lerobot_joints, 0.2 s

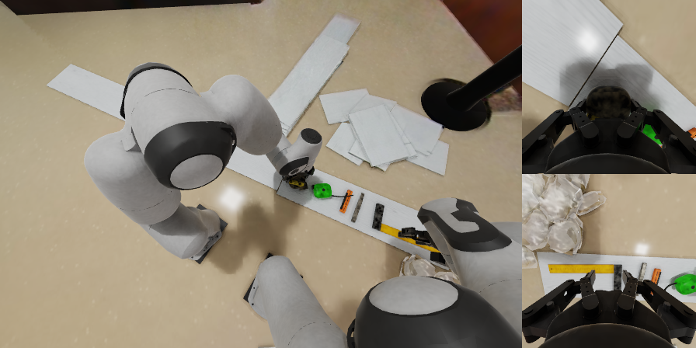R joints -33 3 -5 -135 1 138 85, 395 -516 165, 1 0 -100, -18 98 0, 55. L joints -3 20 -24 -139 1 154 -117, 414 -51 40, -9 -10 -99, 70 -71 1, 80. Camera 113 -41 830, 28 18 -94, 54 -84 0
{"right_j1.pos": -33.0, "right_j2.pos": 3.1, "right_j3.pos": -5.3, "right_j4.pos": -135.2, "right_j5.pos": 0.7, "right_j6.pos": 138.4, "right_j7.pos": 85.3, "right_grip.pos": 65, "left_j1.pos": -3.4, "left_j2.pos": 19.8, "left_j3.pos": -24.0, "left_j4.pos": -138.6, "left_j5.pos": 1.1, "left_j6.pos": 154.4, "left_j7.pos": -117.2, "left_grip.pos": 94}

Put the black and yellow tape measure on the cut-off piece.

{"right_j1.pos": -33.0, "right_j2.pos": 3.1, "right_j3.pos": -5.3, "right_j4.pos": -135.2, "right_j5.pos": 0.7, "right_j6.pos": 138.4, "right_j7.pos": 85.3, "right_grip.pos": 65, "left_j1.pos": -4.5, "left_j2.pos": 22.1, "left_j3.pos": -23.4, "left_j4.pos": -136.7, "left_j5.pos": 2.0, "left_j6.pos": 154.6, "left_j7.pos": -118.2, "left_grip.pos": 47}
